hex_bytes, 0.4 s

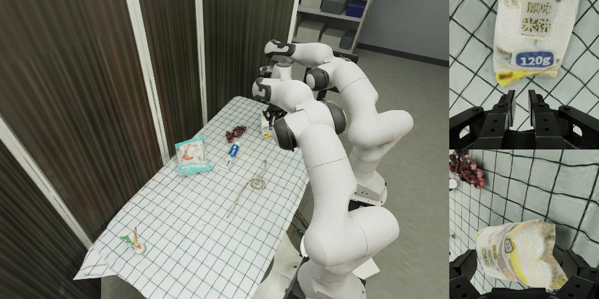R 259 900 1320, -23 70 -67, 23 71 67, 85. L 258 887 1094, 0 100 -1, 99 0 10, 15. Camera 989, 0 70 71, 100 0 0

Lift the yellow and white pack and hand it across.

80487086A84A7ED7DE00482E8218797FA7EF7D8D3A
